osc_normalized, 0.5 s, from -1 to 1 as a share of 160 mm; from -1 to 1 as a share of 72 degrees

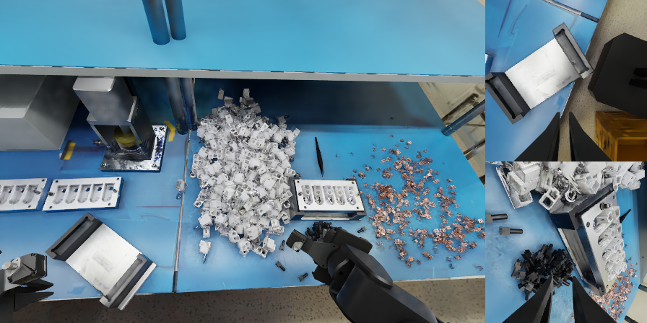R 519 -292 71, 61 -14 -78, 68 -42 60, 20. L 452 205 133, 11 -32 -94, -94 -34 0, 9. Camera 432 -68 553, 50 -10 -86, -7 -99 8

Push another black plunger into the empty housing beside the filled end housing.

[-0.138, 0.109, -0.052, -0.128, 0.156, 0.157, 0.60, 0.000, 0.000, 0.000, 0.000, 0.000, 0.000, 0.82]
